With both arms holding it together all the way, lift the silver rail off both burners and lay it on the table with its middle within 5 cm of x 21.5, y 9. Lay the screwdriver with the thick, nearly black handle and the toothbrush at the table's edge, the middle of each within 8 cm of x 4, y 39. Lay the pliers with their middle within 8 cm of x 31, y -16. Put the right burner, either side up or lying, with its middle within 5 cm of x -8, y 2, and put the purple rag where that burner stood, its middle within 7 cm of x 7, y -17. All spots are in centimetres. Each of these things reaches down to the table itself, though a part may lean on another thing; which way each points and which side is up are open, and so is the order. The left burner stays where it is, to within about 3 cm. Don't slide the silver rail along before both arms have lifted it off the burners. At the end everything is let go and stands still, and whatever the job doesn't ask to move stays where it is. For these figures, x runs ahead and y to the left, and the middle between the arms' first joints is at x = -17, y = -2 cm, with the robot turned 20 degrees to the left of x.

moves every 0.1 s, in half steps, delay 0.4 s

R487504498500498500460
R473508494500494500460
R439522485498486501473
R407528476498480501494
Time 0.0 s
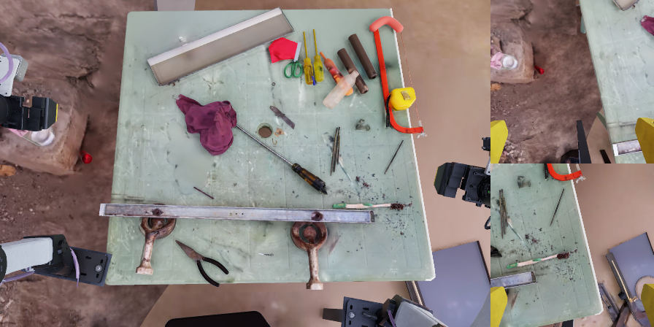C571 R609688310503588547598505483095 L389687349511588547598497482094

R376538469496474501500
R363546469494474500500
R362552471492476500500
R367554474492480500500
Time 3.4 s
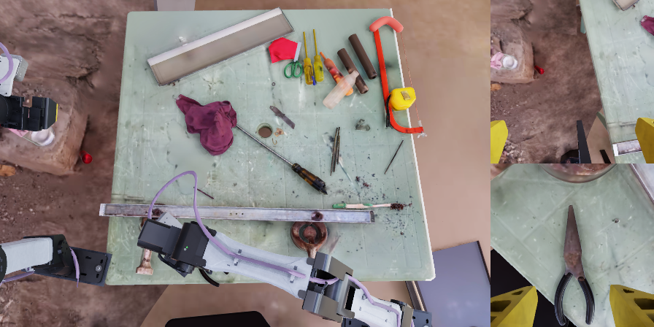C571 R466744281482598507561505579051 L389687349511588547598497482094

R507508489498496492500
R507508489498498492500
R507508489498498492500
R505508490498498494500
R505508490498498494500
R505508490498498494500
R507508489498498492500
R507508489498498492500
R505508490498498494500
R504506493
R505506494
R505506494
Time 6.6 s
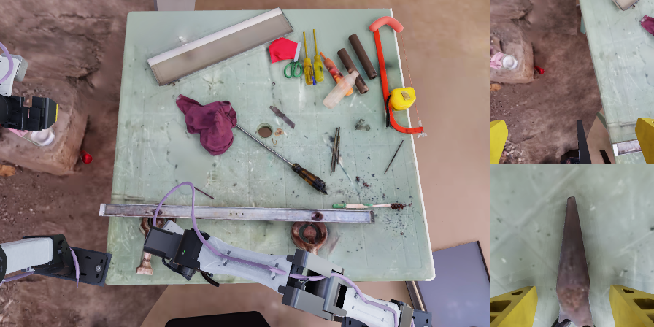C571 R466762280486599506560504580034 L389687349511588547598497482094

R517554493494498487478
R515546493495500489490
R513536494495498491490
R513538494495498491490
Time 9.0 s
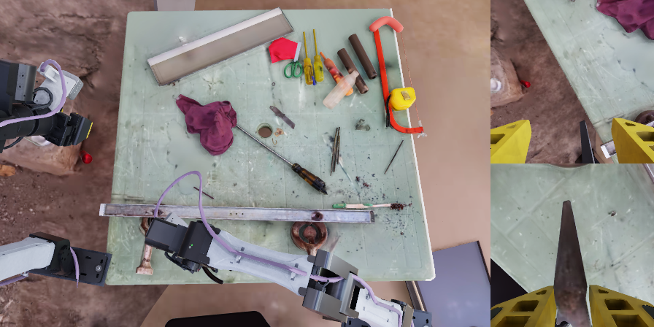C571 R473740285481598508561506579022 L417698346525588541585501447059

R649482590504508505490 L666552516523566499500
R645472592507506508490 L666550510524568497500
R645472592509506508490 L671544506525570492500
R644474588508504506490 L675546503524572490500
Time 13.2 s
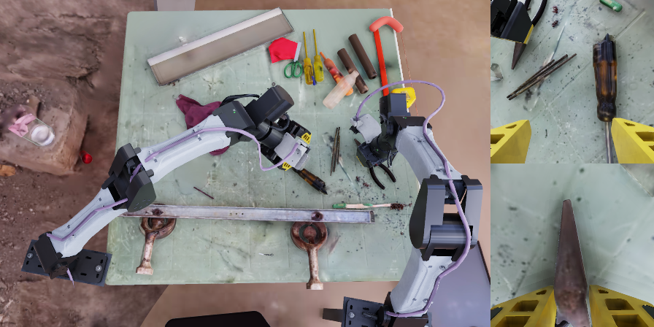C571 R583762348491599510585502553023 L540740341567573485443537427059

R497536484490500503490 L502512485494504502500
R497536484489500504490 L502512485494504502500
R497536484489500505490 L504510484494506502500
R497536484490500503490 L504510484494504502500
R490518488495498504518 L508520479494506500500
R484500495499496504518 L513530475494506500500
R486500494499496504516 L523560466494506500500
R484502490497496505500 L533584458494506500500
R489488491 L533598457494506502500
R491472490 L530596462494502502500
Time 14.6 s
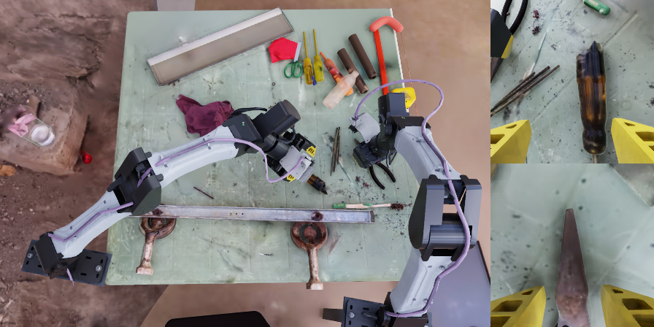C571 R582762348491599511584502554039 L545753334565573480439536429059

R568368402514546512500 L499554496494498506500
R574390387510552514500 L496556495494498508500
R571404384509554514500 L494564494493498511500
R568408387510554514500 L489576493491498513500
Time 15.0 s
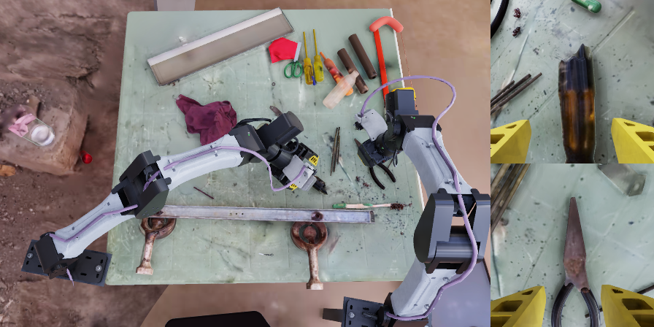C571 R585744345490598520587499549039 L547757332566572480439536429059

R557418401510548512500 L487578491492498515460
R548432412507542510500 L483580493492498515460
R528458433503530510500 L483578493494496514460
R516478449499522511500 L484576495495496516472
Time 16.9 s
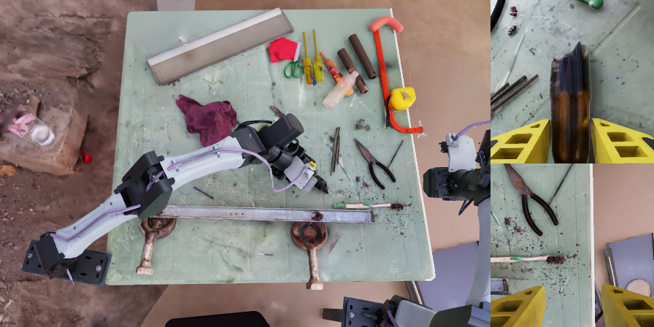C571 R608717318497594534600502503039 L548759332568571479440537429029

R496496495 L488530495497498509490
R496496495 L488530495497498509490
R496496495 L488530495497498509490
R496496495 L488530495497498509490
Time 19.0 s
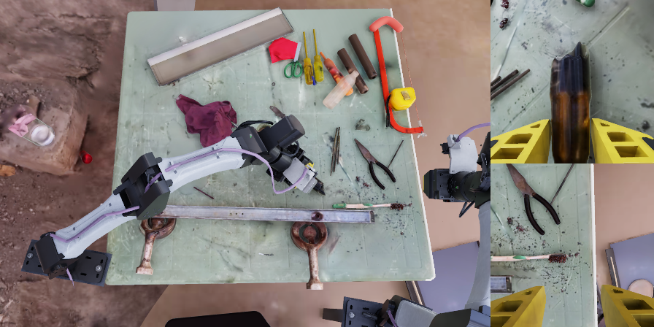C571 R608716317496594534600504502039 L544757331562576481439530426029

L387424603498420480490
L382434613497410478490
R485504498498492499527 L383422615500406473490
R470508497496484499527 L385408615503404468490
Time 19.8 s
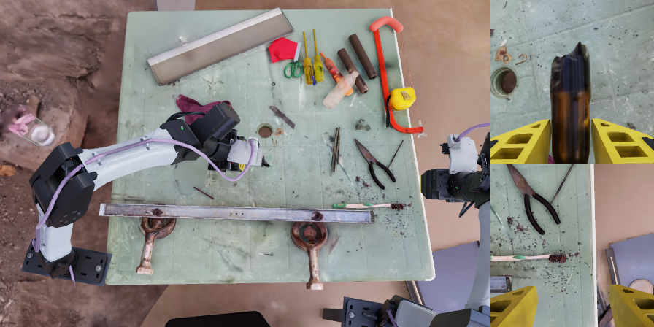C571 R607717316495594534600504503065 L498746345553584512496516401029

R334548469469408482500 L374428608508406466490
R338554470468406476500 L371430606510406465490
R343556471470408471500 L363438607513404467490
R344546477478408469500 L358444604513404469490
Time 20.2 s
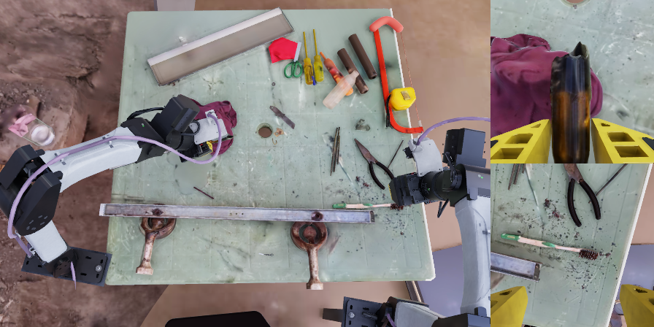C571 R584720314486596522593505536065 L472746358544584532543512410029

R344538483486406467500 L368470601516408470490
R345536485489406466500 L375492599518414471490
R360536486491414465500 L411520584520434475490
R376534486494422466500 L440548571519452480490
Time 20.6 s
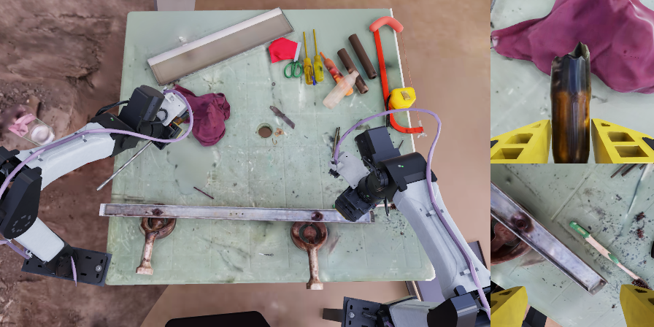C571 R554730307490600500563506577065 L446748370528584547581506441029

R419526489498440471500 L477542555520472483490
R452518494499456475500 L503520549523486485490
R488508495498474480500 L507514536517492488490
R502504501499484484500 L504520520510496493490
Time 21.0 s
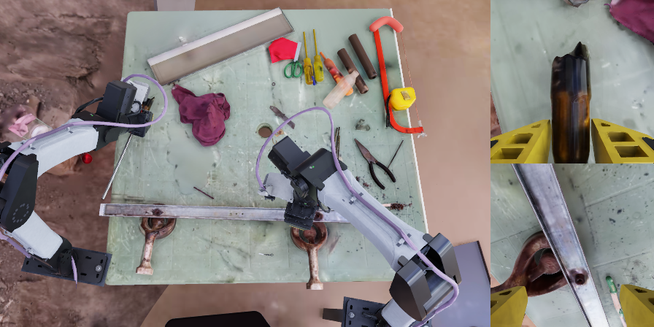C571 R527736303505600494522505597065 L425759377511584553597502477029

R500500500500500500500 L500500500500500500490
R500500500500500500500 L500500500
L499490496
L499490496
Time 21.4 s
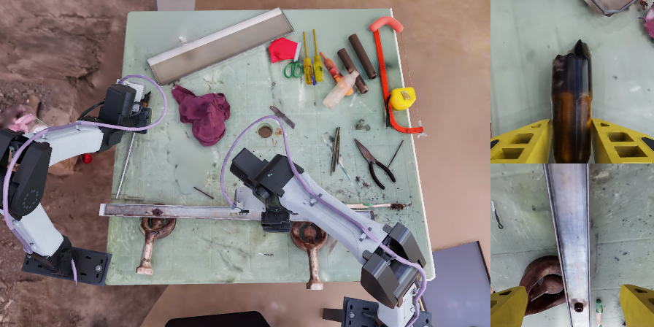C571 R519738302511599496507503600065 L426760382512578561598499481028

L499492496
L499492496
L499492498
L499492496
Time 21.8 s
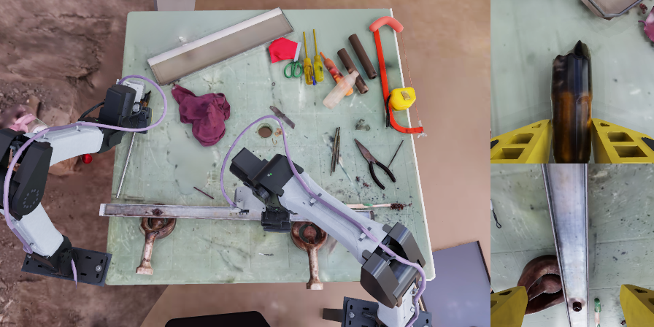C571 R519738302511599496507503600065 L426760383512577562598499482028

L499492498
L499492498
L499492498
L499496498
L499500498
L499506498
L499512498
L499520496
L498528492494500502490
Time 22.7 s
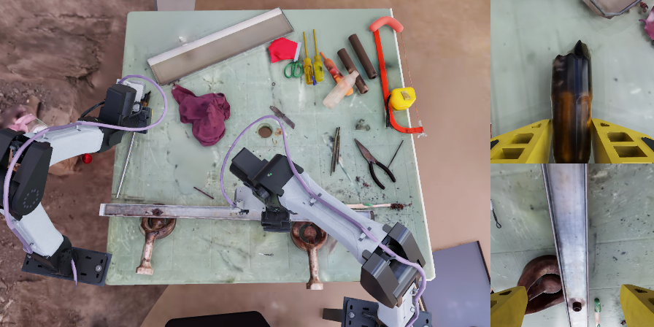C571 R519738302511599496507503600065 L426760382512578562598499482028

L496528493
L498528492494502500490
L498528492494502500490
L498526492494502500490
L497528490494502500490
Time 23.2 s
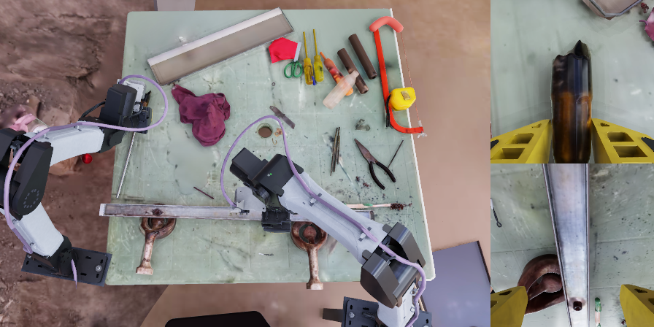C571 R520738302511599496507503600065 L426760383511578562598500482028

L497528490494502500490
L497528490494502500490
L498528488492502500490
L498510494496502501520
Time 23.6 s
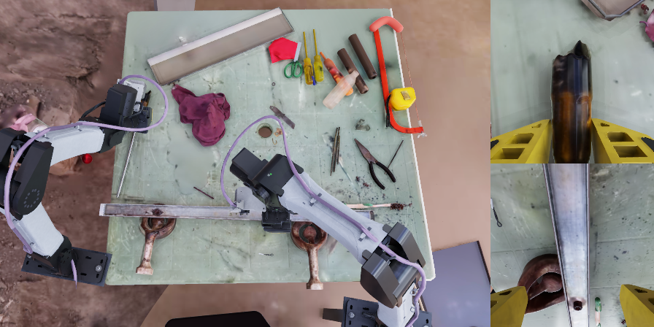C571 R520738302511599496507504600065 L426760383511577563598500482028

L498490499498500501520
L498492499498500501518
L502480506
L504456511507500496500
L504438513509500495500
L504402493503512497500
L505366475501524496500
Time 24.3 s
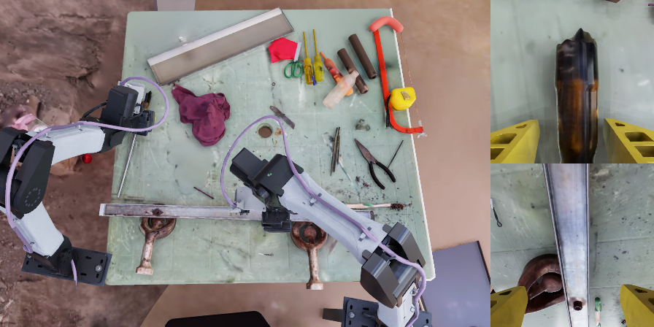C571 R520738302511599496507504600065 L425762381510580560598501482047

L510366430487554500519
L515388385473580506519
L508432343456600522511
L505462317447610531500
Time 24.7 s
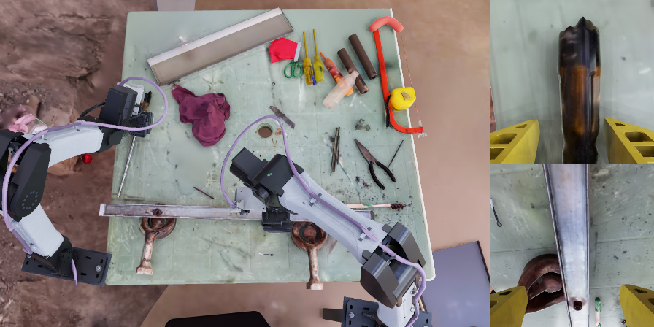C571 R520738302511599496507504600065 L424758377510583555598502480047

L503468305449614539500
L502462301454616541500
L500452301463616545500
L492450310469614549500
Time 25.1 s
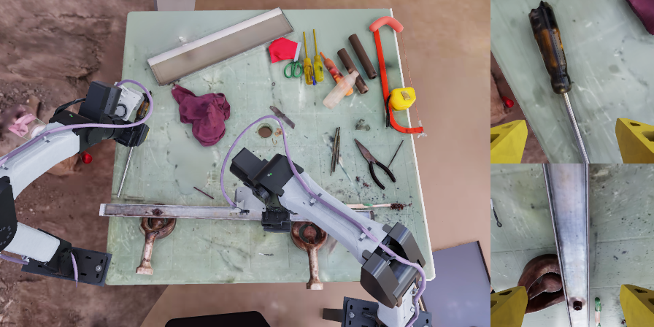C571 R520738302511599496507503600065 L425746359519593533584502445065

L486454337479600546500
L477460363486586544500
L477466411493558531500
L479470444498538521500
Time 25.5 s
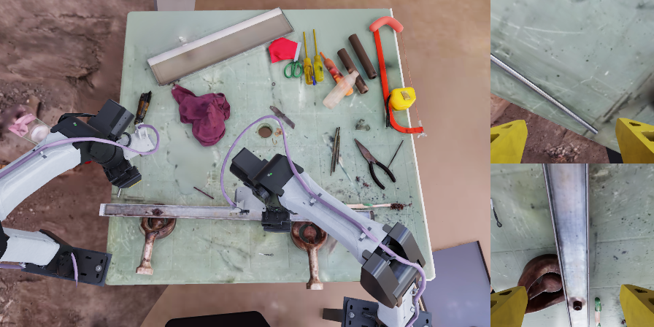C571 R520738302511599496507503600065 L429744328505600501539499408065

L484476476501518510500
L491478492502510501500
L498480499503506497500
L502482499502504493500
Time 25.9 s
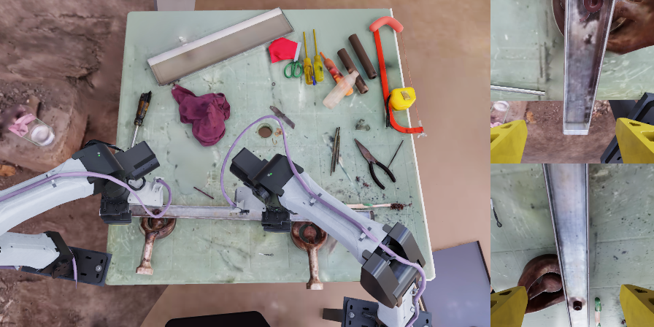C571 R520738302511599496507503600065 L428742309483598495502495400065

L504482499502504493500
L506482498502504493500
L506482498502504493500
L506482500501504491500
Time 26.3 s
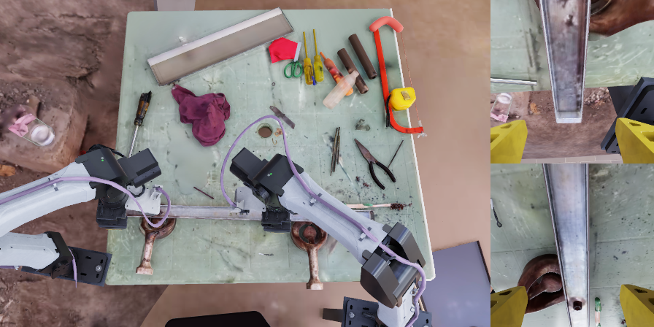C571 R520738302511599496507503600065 L426742308479598495501495400065

L506482500501504491500
L506482500501504491500
L506482500503504491500
L506482500503504491500
L506482500503504491500
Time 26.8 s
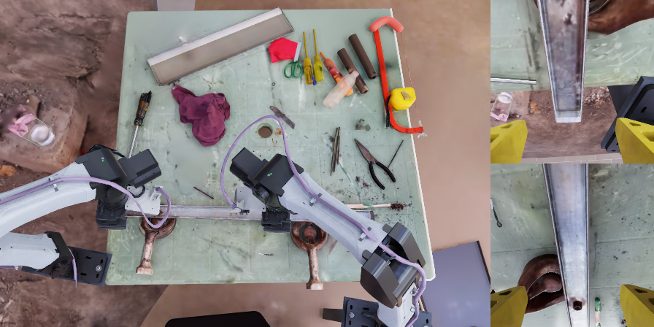C571 R520738302511599496507503600065 L426742308478598496500495400065

L506482500501504491500
L506482500501504491500
L506484500502502493500
L506486500502502493500
L506486500502502493500
L506486500502502493500
L506486500502502493500
L506486500502502493500
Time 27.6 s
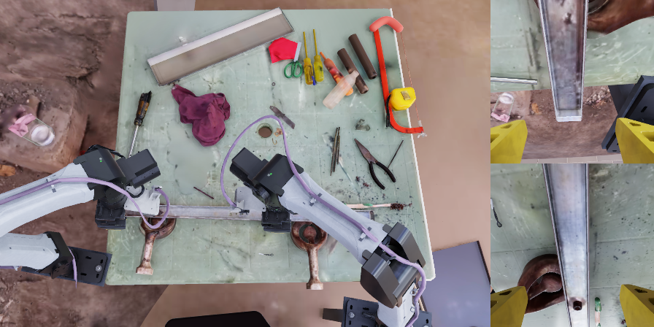C571 R520738302511599496507503600065 L426741308479598496499496400065

L504488501
L504492501
L504498501
L502500501
L502500501
R506498500502498508500 L506508500
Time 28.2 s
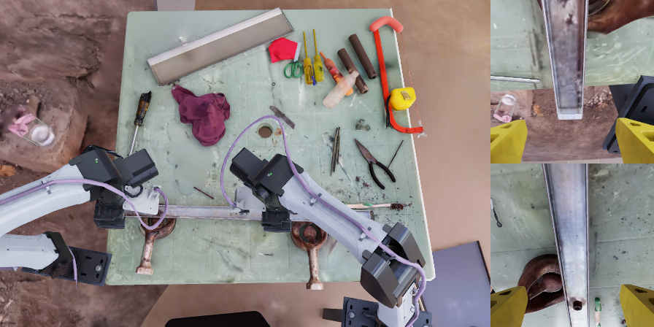C571 R520738302511599496507503600065 L426740308482598498499498400065

R513494500504496513500 L511516501
R521522500505492522500 L509546501
R526544503504490528500 L507574504
R514566506503492524500 L502588501
R493574511503492518500 L504584505
R479564513502492514500 L509562508
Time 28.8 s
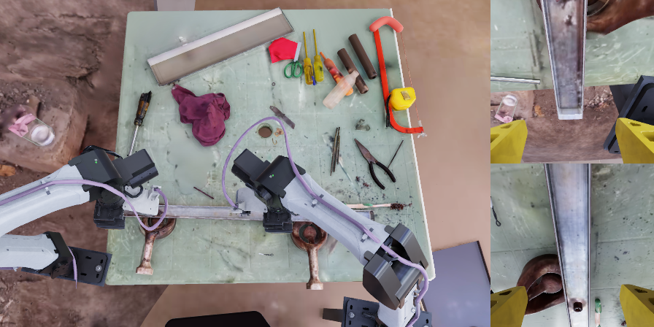C571 R522739301509600496505503600065 L427740308482598498498498400065

R478556509501494510500 L511548509
R486548502497496505500 L509534508
R493540496496496501500 L504528505
R496528495 L501522502
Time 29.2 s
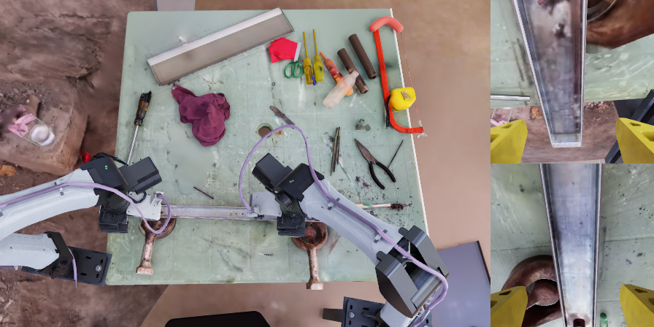C571 R526748301502600497504503600065 L426751307480598497498497400065

R498522494 L498520499
R500520492496498499460 L498518499497498503460
R501520491496498499460 L495518497495498504460
R503520489494498500460 L496518499495498504460
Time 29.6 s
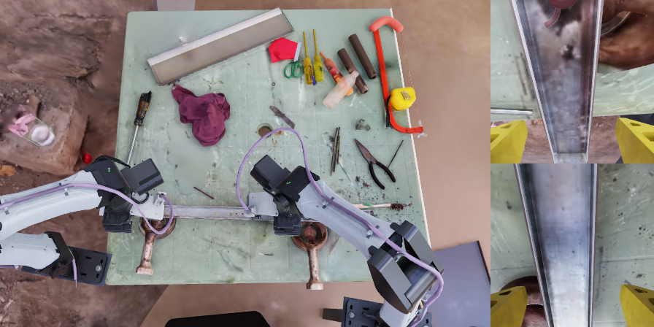C571 R524752303501600497503503600065 L427753308483599499498498400065

R503520491496498499468 L496516499497498503469
R503520491496498499468 L495516497497500503469
R501520491496498499468 L497516497497500503469
R502516493 L498516499
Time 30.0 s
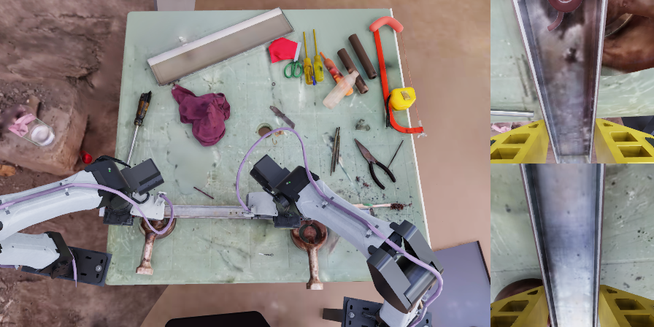C571 R524752303500600497503503600033 L427753308483599499498499400032

R500510494498498501490 L496514499
R502512493 L496514499
R502512493 L496514499
R502512493 L498514499
R502512493 L498514499
R500512494 L498514499
R502512493 L496514499
R502510493 L496514499
R502512493 L498514499
R502510493 L498514499
R502510493 L498514499
R500500494 L498504499
R500490494 L498494499
R501462496 L498468499498500501490
R502434499499498502490 L498442501
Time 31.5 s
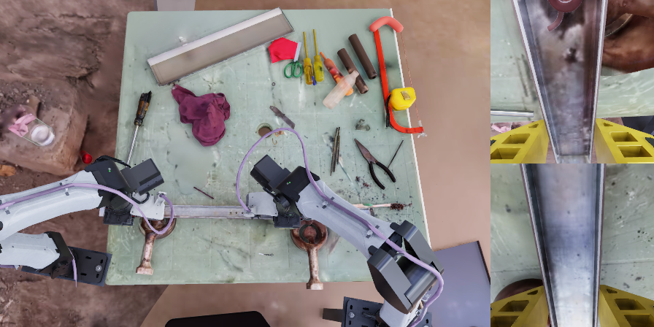C571 R524752303500600498503502600032 L427754308483599499498499400032

R513422536502490499490 L510432512502492501490
R525422574508482500490 L520432523506484500490
R531442610513476500490 L533456534510476499490
R533468628513472502490 L539480538511472501490
R533490634513470502490 L542496542511470503490
R531492637513468502490 L544500543511470503490
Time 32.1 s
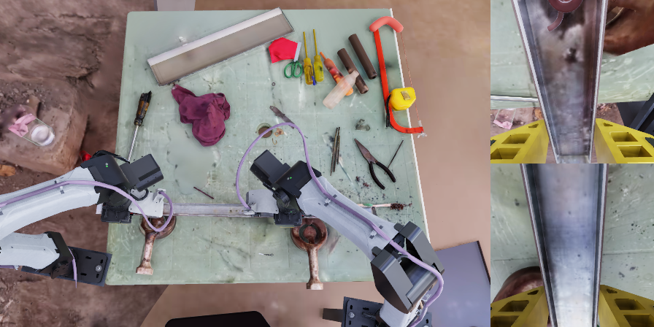C571 R525744306501600497500503600032 L428745310482598499500499400032

R531488641518470503490 L549498546513470502490
R531486643518468503490 L552496547515468502490
R531484641518468503490 L554498546516468504490
R529484642518468503490 L558496545516468504490
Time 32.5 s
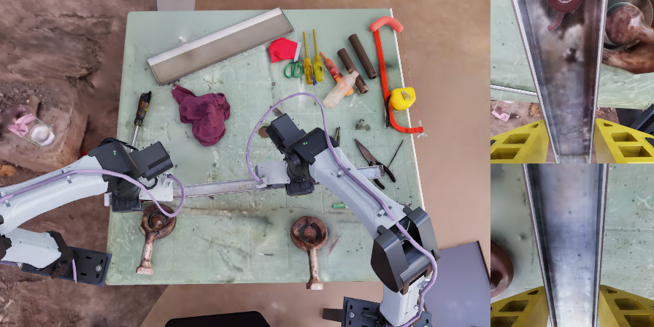C571 R531742325500600502486498599032 L435742316482598501513504401032

R525508630514470504490 L556520539509470503490
R523534616507472502490 L553542536505472503490
R515572575498480501490 L536578520498480501490
R509598543493486498490 L524604509491486497490
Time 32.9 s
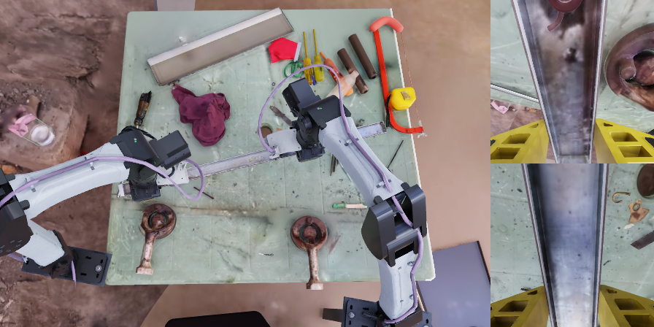C571 R537741348498599510472490595032 L443741325480598506528512405032

R504590513491494497490 L511602501488494495490
R500576508493496496490 L506590500490496495490
R500554508 L503568503494498495490
R500538506498498499490 L501552504
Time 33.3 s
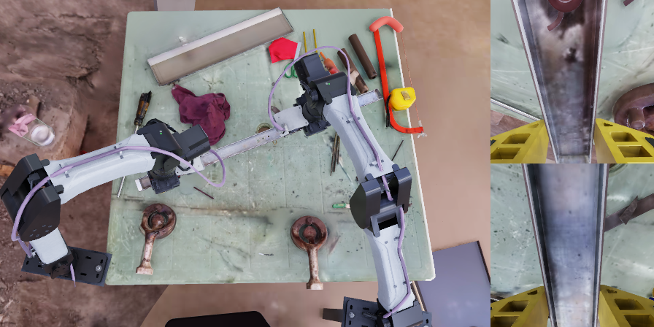C571 R540750362496599510462489592032 L449750329478597505538513408032

R501530504498498499490 L499542502496500499490
R502532501495500497490 L496538501495500504490
R501536498493500498490 L494532502495500504490
R501540496493500498490 L494524500
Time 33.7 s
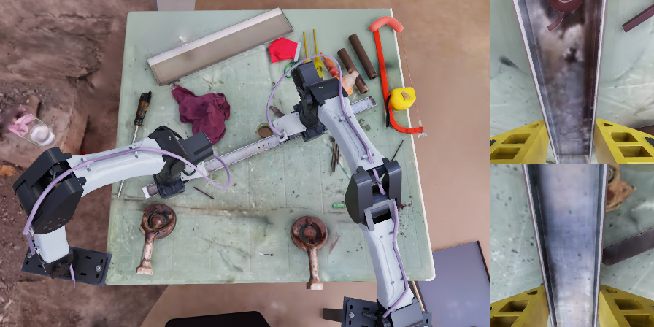C571 R541760362498600506460493592032 L450760328480598500539508408032

R500540494493500498490 L491518499
R500538494493500498490 L491518499
R501540496493500498490 L491518499
R501538496493500498490 L491518499
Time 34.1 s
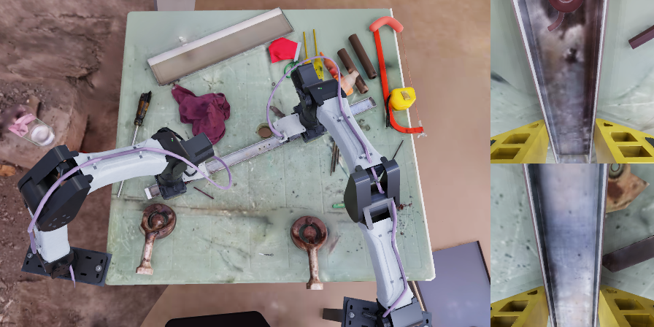C571 R541762363499600506460494592032 L450763328480598500540508408032

R501538496493500498490 L491518499
R501538496494500500490 L493518498
R501538496494500500490 L493516496
R501540496494500500490 L493514496
R498538494494498500490 L493516496
R500538494494498500490 L493516496
R498538494494498500490 L493514496
R498518499496498501519 L496506499498500501520
R496496501501498502519 L496498501499500498520
R497496503501498502518 L496498501500500500519
hold
R500478494501500502500 L499480498
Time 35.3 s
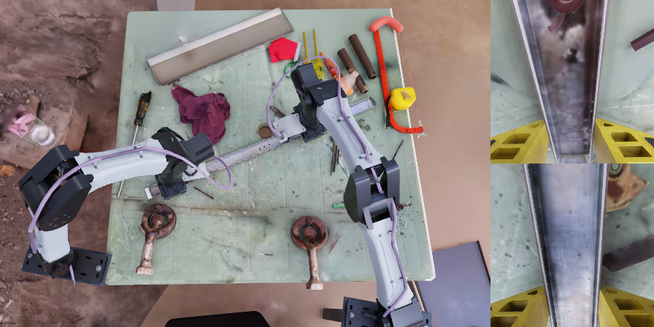C571 R541762363499600506460494592033 L450763328480598500539508408032

R500456492 L501464498501500498500
R513424469503504503500 L499416498504506486500
R528392448505508503500 L501370502506512473500
R550390416505516503490 L501346504508522450500
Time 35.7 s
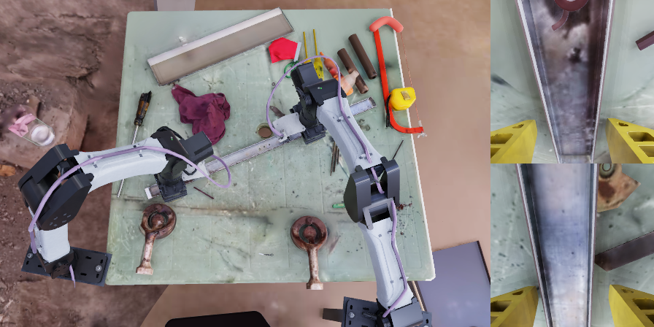C571 R541762364498600507460493591050 L450764329480598499539507408050

R563400405507524504490 L499350502505532436500
R583438387503534503493 L496394495501532443500
R590468378499538502500 L498438488495530457500
R595482373498540501500 L511472488496522474500
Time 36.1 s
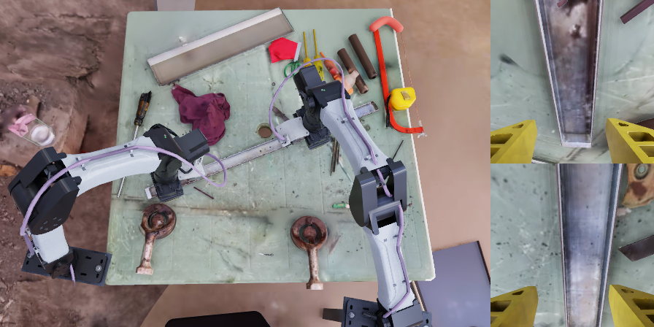C571 R544753355499600504461496592047 L450752329489599501535505407051

R594484371498542501500 L514484491497514482500
R586484384500538500500 L513482496502508487500
R579486394500536500500 L513482500505504488500
R556494424498528501500 L511482501505502490500
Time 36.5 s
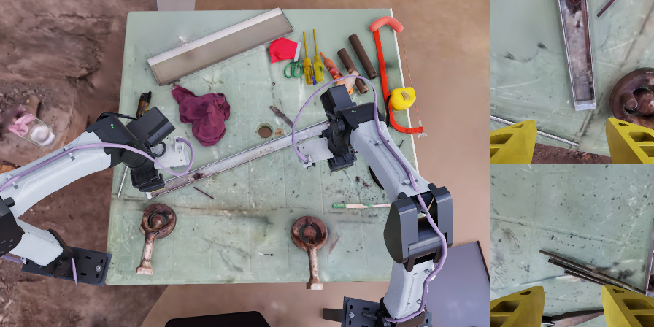C571 R557747335500600500474500596040 L448740329510600501526498403051

R538498447498520499500 L509482501505500490500
R518498476498512501500 L509480501505500490500
R509498487500508500500 L509480501505500490500
R505494494502506499500 L509480501505498490500
